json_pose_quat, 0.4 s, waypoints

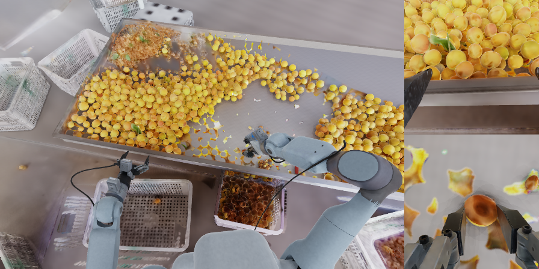R 549 -203 412, 35 24 -91, 57 -82 0, 33. L 539 323 522, 92 -27 -29, -29 -96 -2, 101. Camera 54 55 1492, 50 -3 -87, -9 -100 -1
{"right": {"position": [0.549, -0.203, 0.412], "rotation": [0.065, -0.931, -0.292, -0.208], "gripper": 0.033}, "left": {"position": [0.539, 0.323, 0.522], "rotation": [0.079, 0.793, -0.124, 0.591], "gripper": 0.101}}

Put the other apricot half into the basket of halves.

{"right": {"position": [0.548, -0.203, 0.437], "rotation": [0.066, -0.931, -0.292, -0.208], "gripper": 0.027}}
